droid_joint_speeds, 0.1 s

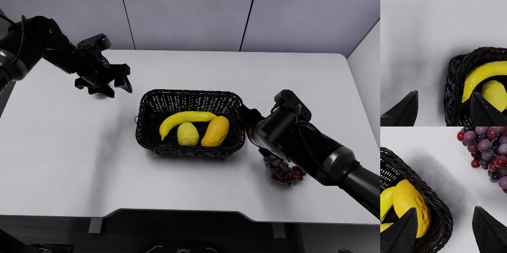R joints 38 84 -55 -21 49 94, 296 -170 158, 44 -7 -90, -69 -67 -29, 50. L joints -7 106 -90 -19 68 -4, 408 181 160, 15 -33 -93, 8 -93 35, 49. Camera 24 -22 693, 47 2 -88, 4 -100 0

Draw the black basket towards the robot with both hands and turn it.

done
